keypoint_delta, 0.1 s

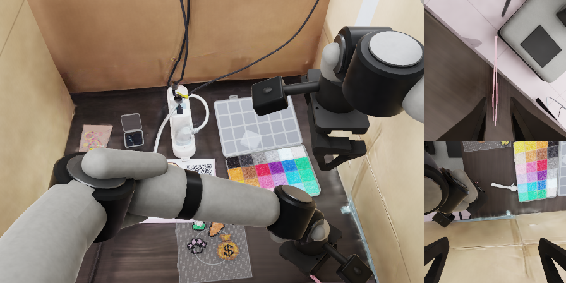R 161 501 350, 0 100 -4, 1 4 100, 89. L 184 787 254, 14 97 -17, -72 -2 -70, 23. Camera 827, 0 82 57, 100 0 0

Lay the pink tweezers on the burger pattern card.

L507505498498501499505500505
